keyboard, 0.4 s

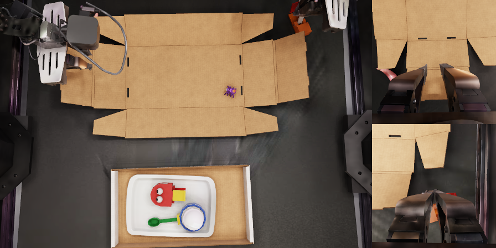R 255 623 328, -42 91 5, -3 -6 100, 0. L -213 602 210, 31 95 1, -1 1 -100, 18. Camera 717, 0 99 12, 100 0 0

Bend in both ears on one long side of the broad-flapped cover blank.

L> a21 f1 w39 l2 x7
